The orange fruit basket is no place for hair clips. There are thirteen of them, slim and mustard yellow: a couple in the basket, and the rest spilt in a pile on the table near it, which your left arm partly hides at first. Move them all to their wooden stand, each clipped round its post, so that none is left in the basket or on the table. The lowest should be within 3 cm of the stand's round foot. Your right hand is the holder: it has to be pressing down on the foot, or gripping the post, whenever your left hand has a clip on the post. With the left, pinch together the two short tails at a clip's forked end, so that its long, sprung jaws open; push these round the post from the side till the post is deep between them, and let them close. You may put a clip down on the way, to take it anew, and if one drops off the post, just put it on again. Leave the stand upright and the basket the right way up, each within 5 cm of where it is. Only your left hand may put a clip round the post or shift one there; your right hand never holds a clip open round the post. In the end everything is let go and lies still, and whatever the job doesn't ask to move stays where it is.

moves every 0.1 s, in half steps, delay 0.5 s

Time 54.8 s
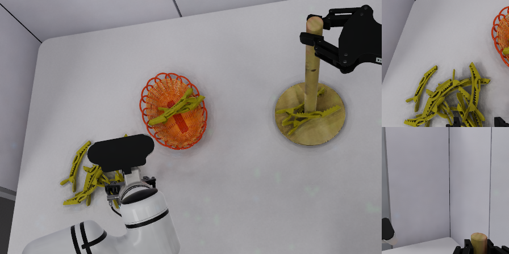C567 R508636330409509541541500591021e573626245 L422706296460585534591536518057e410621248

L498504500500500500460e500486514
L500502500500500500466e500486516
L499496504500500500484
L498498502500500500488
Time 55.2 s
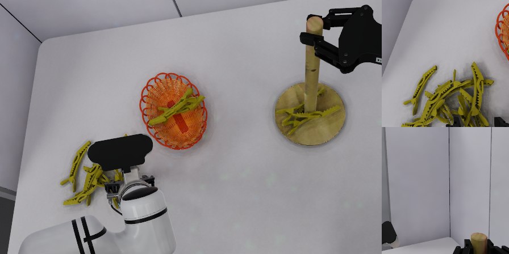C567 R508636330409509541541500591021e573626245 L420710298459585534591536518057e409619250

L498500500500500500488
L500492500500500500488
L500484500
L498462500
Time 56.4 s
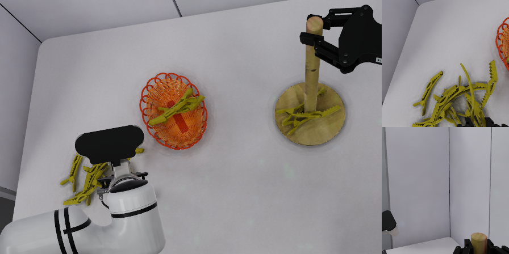C567 R508636330409509541541500591021e573626245 L420699298460585534592536518023e406613254

hold
hold
hold
hold
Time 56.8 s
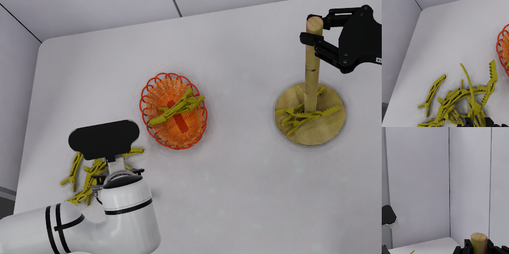C567 R508636330409509541541500591021e573626245 L420696298460585534592536518023e405610255

L521492505494514497490
L541482509487528492490
L552482513488532487490
L550488512488530487490
L554494509488532487490
L556494511490532487490
L556500509491532489490e496496499
L554502511493532489490e498500498
L555508507492532487490
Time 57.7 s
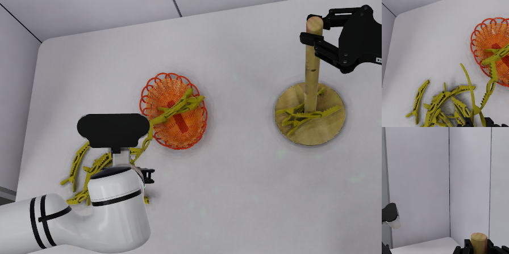C567 R508636330409509541541500591021e573626245 L428693299471590533595531497023e403606257

L553508507492532487490
L552508511496532486490
L554508511496532486490
L552510511496532486490
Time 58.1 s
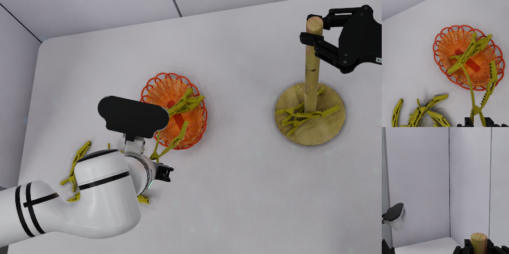C567 R508636330409509541541500591021e573626245 L440692301487594531593523470023e402602258

L554510513498532486490e503512496
L554510513500532486490e503516496
L556514509500532484490
L554514511500528484490
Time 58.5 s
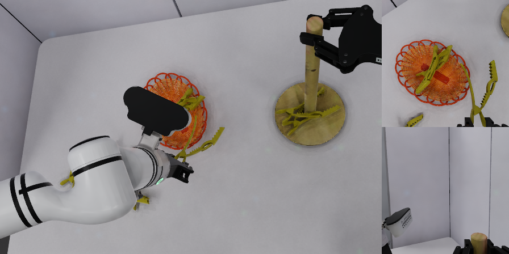C567 R508636330409509541541500591021e573626245 L451695302504596528583512446023e402601258

L554512513502526486490
L556510515501516490490
L555510517499506494490
L557508519
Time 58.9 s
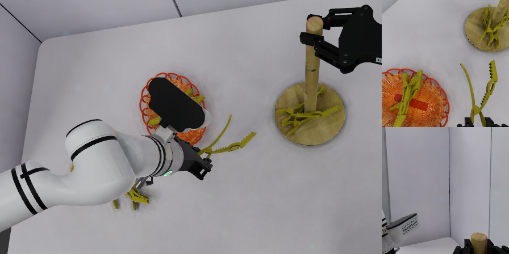C567 R508636330409509541541500591021e573626245 L462697304520595524567505426023e403603258

L557508519
L555506523
L554502525
L559500533e563514516
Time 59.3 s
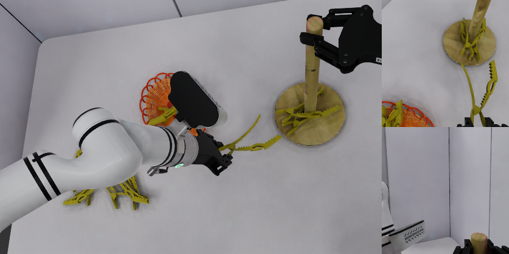C567 R508636330409509541541500591021e573626245 L472699307530593520555500417023e407605260

L561500536e571512517
L558502529
L552500526
L541498521
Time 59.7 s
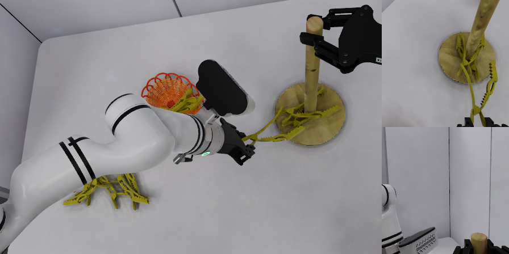C567 R508636330409509541541500591021e573626245 L482701312531593520554500416023e417607265

L534498516
L526500511
L519500510
L511500505500500500514
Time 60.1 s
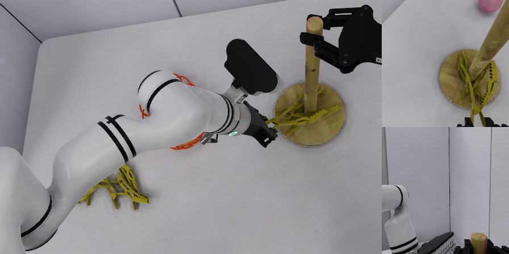C567 R508636330409509541541500591021e573626245 L493701320531593520554500416023e429608268

L506498501500500500514
L502500500500500500511
hold
hold
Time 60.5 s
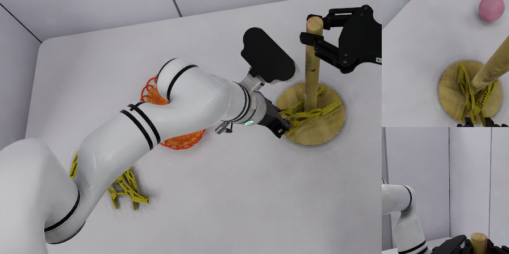C567 R508636330409509541541500591021e573626245 L498701323531593520554500416023e437607270

hold
hold
L491490495500500500509
L485480490500500500509
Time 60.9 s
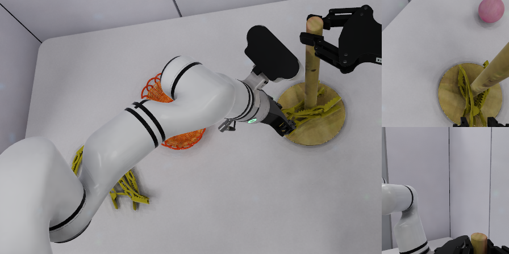C567 R508636330409509541541500591021e573626245 L499701323531593520554500416035e438607270

L468468486502500500506
L459460481
L467476492
L482494502
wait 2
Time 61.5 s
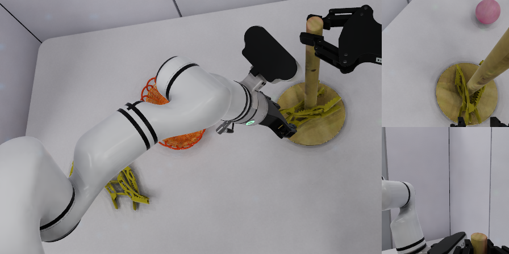C567 R508636330409509541541500591021e573626245 L499698321532593520554499416044e434606270

hold
hold
L471500494496494502476
L442500487494488503476
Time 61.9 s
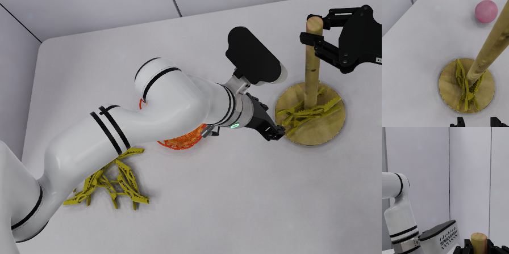C567 R508636330409509541541500591021e573626245 L494694319532593521554500416045e427604270

L424502488494484503485
L424502490494484503500
L424500490497486504500
L428500489496486502500
L426500489494484503500e456506473
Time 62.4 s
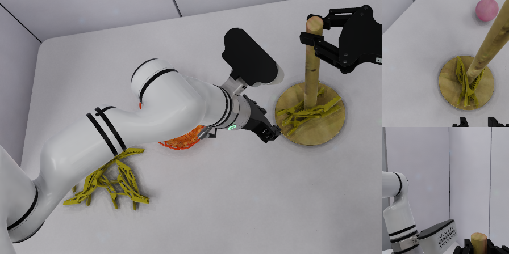C567 R508636330409509541541500591021e573626245 L493693318531593520555499417037e426604270

L426500487494484503500e458506471
L427502485494486503500
L426502485494484503500
L428498487496484502500
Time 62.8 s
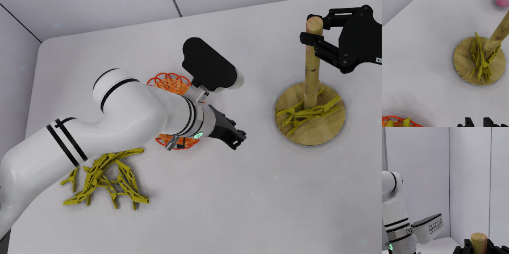C567 R508636330409509541541500591021e573626245 L478694315527594519564497423022e415603266

L429500485496484502500
L428500487496484502500
L428500487496484502500
L428498487496484502500
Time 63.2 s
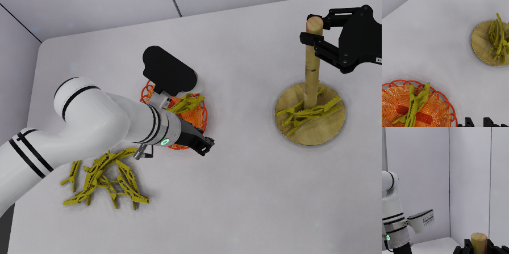C567 R508636330409509541541500591021e573626245 L461694313523596518573496431022e406603260

L429498485496484502500e474502469
L429500485496484502500e478504469
L429504483495486505500
L427502485495486505500
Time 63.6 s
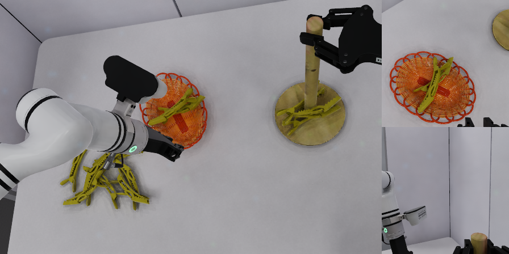C567 R508636330409509541541500591021e573626245 L447694310519596518580495440022e398602255

L428498489496484502500
L427500485498482502500
L427500485498484502500
L429500485496484502500
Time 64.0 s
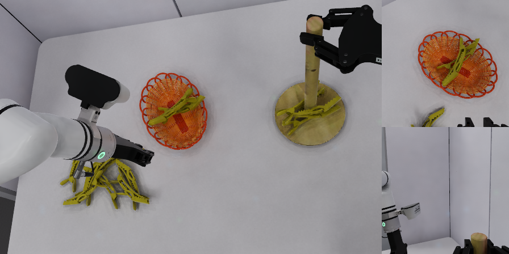C567 R508636330409509541541500591021e573626245 L432694307515597517586495450022e392601248

L430498487498484502500
L430498487498484502500e488502473
L428500487497482504500e491504477
L458504489498490502500
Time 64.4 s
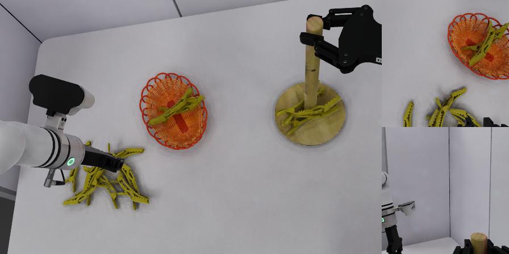C567 R508636330409509541541500591021e573626245 L418694304511598516591496459022e388599243

L466502490498494500500
L459498493500490502500
L455498494500488502500
L473500495
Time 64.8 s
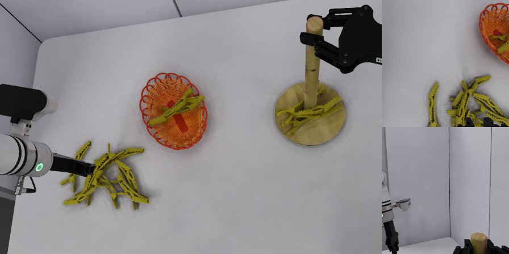C567 R508636330409509541541500591021e573626245 L403693301508598516595498470022e385597238

L482500498500496500500
L482500498500496500500
L478498499500494502500
L482498498
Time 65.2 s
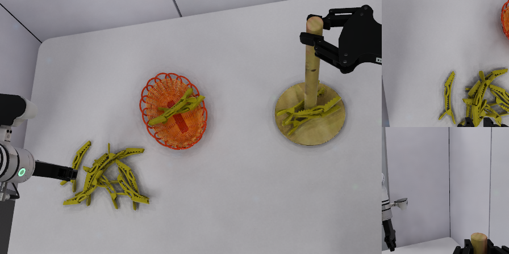C567 R508636330409509541541500591021e573626245 L395694299505599515597499477022e384597236

L484498500500496500500
L486500500
L488500500500496500500
L488498500
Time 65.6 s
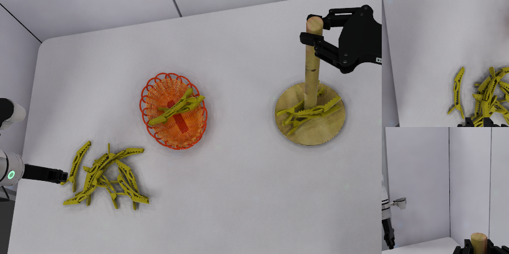C567 R508636330409509541541500591021e573626245 L390694298504599515598499480022e383597235

L490498499
L494500501
hold
hold
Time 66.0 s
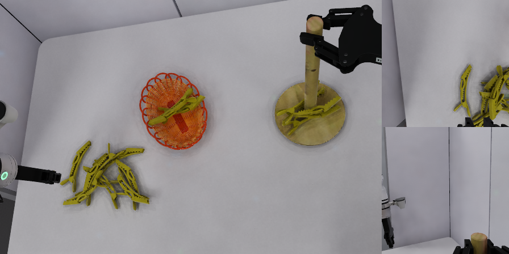C567 R508636330409509541541500591021e573626245 L387694298503599514598500482022e383596235

hold
hold
L504520512
L505544522
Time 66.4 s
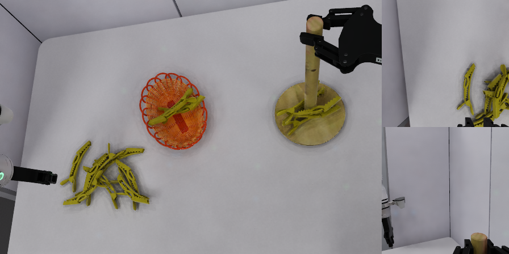C567 R508636330409509541541500591021e573626245 L385694297503599514599500483022e383597235

L511554525
L512554527
L511550523
L511550519
L510540513
L509530507
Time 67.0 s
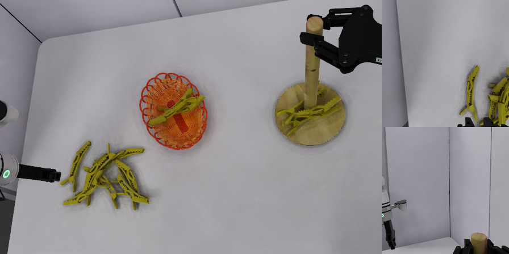C567 R508636330409509541541500591021e573626245 L385699300503599515599500484022e386600238

L507524505
L504524503
L505518505
L505514505
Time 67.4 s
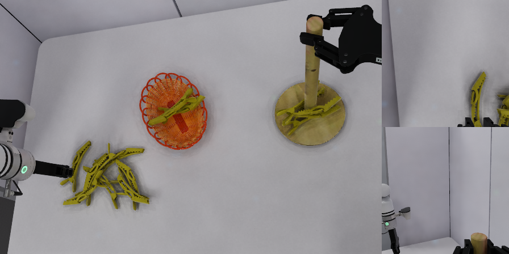C567 R508636330409509541541500591021e573626245 L385709304502599515599500483022e391605243

L505508505502500500479
L504504501500500500479
L502502500500500500489
L500500500500500500489
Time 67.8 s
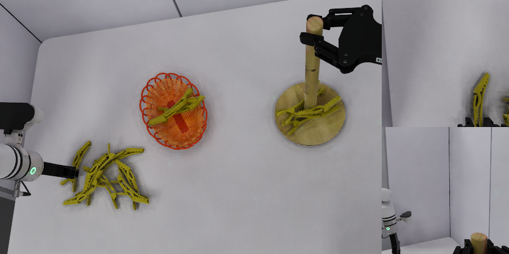C567 R508636330409509541541500591021e573626245 L386715304503599514599500483022e395608246

L500492500500502500489
L500484498
L498448498
L496416497
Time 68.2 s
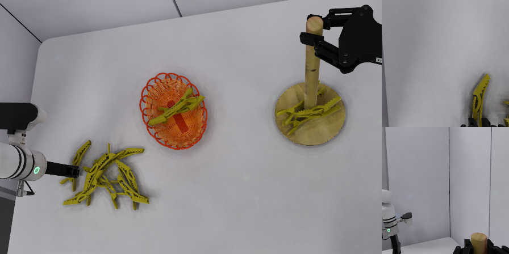C567 R508636330409509541541500591021e573626245 L386716305503599515599500484012e397609247

L488442500
L486482498
L496500497
hold
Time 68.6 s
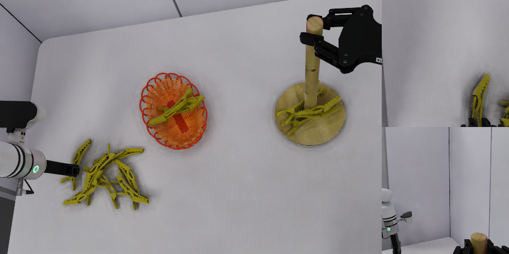C567 R508636330409509541541500591021e573626245 L388713305504599515599499483012e395608246

hold
hold
hold
L528494498500502500490
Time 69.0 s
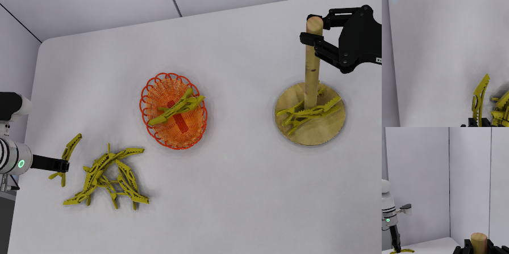C567 R508636330409509541541500591021e573626245 L387704305503599515599500483012e390603243

L556488499500506500490
L566488499500512500490
L560490496500510500490
L562492496500510500490
L564492498500510500490
L566492499500510500490
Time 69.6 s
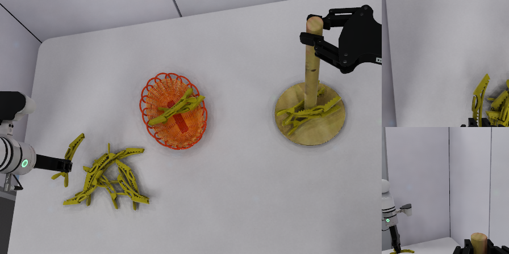C567 R508636330409509541541500591021e573626245 L391703305503599515598499482012e390603243

L571492501500510500490
L569494501500510500490e520520512
L571496501502510500490e522524511
L572500497502510500490
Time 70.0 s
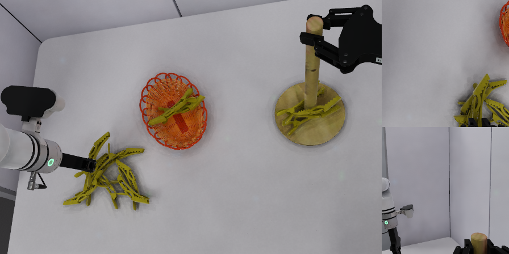C567 R508636330409509541541500591021e573626245 L403701305504599515597499476012e390603243

L572500497500512500490
L571498501500510500490
L573498501502510500490
L573500501502510500490
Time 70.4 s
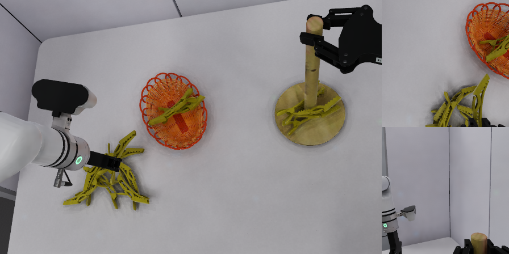C567 R508636330409509541541500591021e573626245 L418700305505599514595499470012e393605246

L571502501500510498490
L573504501500510498490
L570506499500510500490e544526516
L570508499502510500490e546528514
